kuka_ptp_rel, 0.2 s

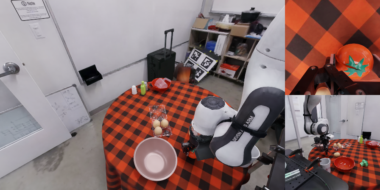R joints 9 42 -1 -137 -3 179 45, 447 63 32, 0 -1 -100, 56 83 -1, 60. Camera 366 445 674, 59 -51 -63, -69 -73 -5

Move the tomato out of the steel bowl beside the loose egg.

PTP_REL {A1 0.00, A2 0.24, A3 -0.01, A4 0.15, A5 -0.01, A6 0.09, A7 0.01}
GRIP(20.4)
